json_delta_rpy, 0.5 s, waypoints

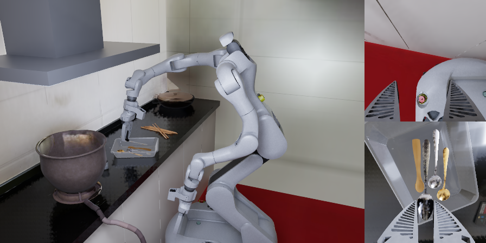R 602 -65 71, 19 7 -98, 15 98 10, 38. L 230 233 -285, 26 1 -97, 0 -100 -1, 119. Base. Camera -44 1647 832, 16 -93 -34, -99 -17 0

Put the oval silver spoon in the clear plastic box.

{"right": {"position": {"x": 4.8, "y": 4.0, "z": -20.8}, "rotation": {"roll": 0.4, "pitch": -0.5, "yaw": 0.1}, "grip": 0.27}, "left": {"position": {"x": 0.7, "y": -0.1, "z": 0.3}, "rotation": {"roll": 0.0, "pitch": -0.2, "yaw": 0.0}}, "base": {"forward": -0.3, "left": -0.3, "turn_left": -0.1}}
